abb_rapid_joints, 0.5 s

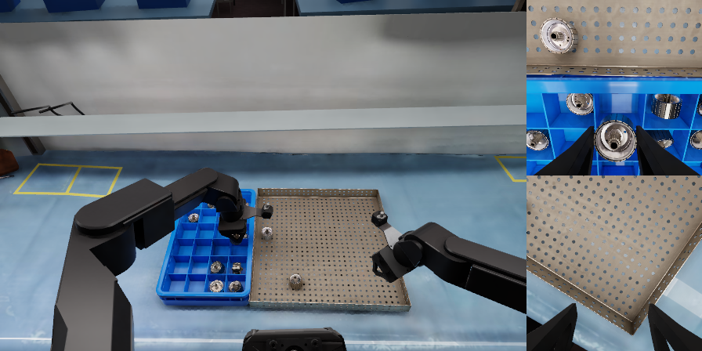R joints -67 61 84 -114 -77 -23 61, 414 -254 140, 29 16 -94, 50 -86 1, 60. L joints 80 -18 -99 52 66 -54 -57, 546 108 94, 1 -9 -100, -100 2 -1, 35. Camera -20 20 843, 73 2 -68, 0 -100 -3
T_ROB_R: MoveAbsJ [-66.7,61.3,84.3,-113.7,-77.4,-22.9,60.7], vmax, fine, tool0;
T_ROB_R: g_MoveTo 59.6;
T_ROB_L: MoveAbsJ [80.2,-18.0,-99.0,52.1,66.4,-53.7,-57.0], vmax, fine, tool0;
T_ROB_L: g_MoveTo 34.5;

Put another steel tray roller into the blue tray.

T_ROB_R: g_MoveTo 60.3;
T_ROB_L: MoveAbsJ [79.2,-17.5,-98.9,51.9,66.2,-53.6,-57.1], vmax, fine, tool0;
T_ROB_L: g_MoveTo 0.0;
